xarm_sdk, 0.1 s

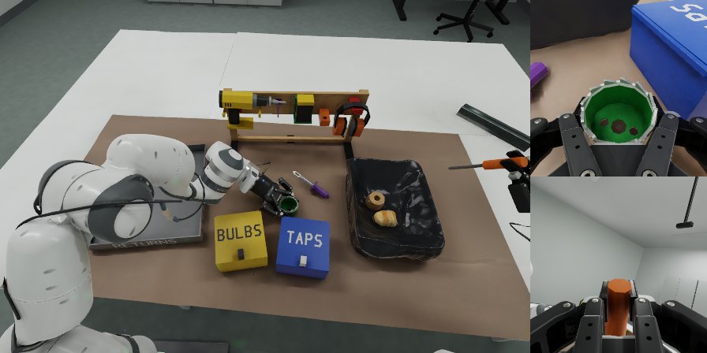R 401 -441 446, 48 79 39, 75 -60 29, 21. L 483 -33 30, -35 -83 -45, -92 38 1, 66. Camera 17 7 866, 58 7 -81, 10 -100 -1
right.set_servo_cartesian([400.6, -441.2, 445.6, 36.3, -61.1, -161.4])
right.set_gripper_position(204)
left.set_servo_cartesian([483.4, -33.4, 30.1, 179.3, -63.5, -111.9])
left.set_gripper_position(640)

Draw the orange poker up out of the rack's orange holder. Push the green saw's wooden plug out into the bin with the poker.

right.set_servo_cartesian([401.3, -441.7, 447.6, 36.6, -60.7, -161.6])
right.set_gripper_position(0)
left.set_servo_cartesian([494.3, -41.6, 24.2, 180.9, -63.2, -114.1])
left.set_gripper_position(245)
